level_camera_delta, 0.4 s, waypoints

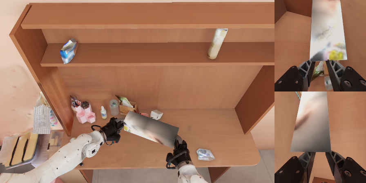R 216 981 475, -11 23 97, 9 -97 24, 26. L -67 985 582, 69 28 67, -11 95 -28, 27. Camera 1178, 0 78 63, 100 -1 0

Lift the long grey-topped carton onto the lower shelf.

R471389535502479500499 L472387484502484498499
